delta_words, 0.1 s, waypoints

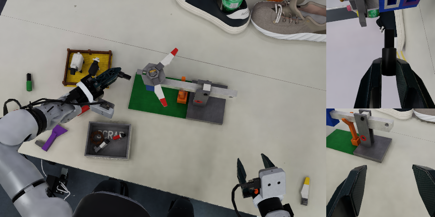R 205 796 117, -19 36 91, 98 1 20, 54. L -119 818 349, 77 11 63, -17 99 3, 14. Camera 947, 0 96 29, 100 0 0

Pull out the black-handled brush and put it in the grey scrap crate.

R left 1 up 1 tipaway 0 open 1 L left 30 up 5 near 35 tipaway 2 cw 19 tipleft 21 close 14
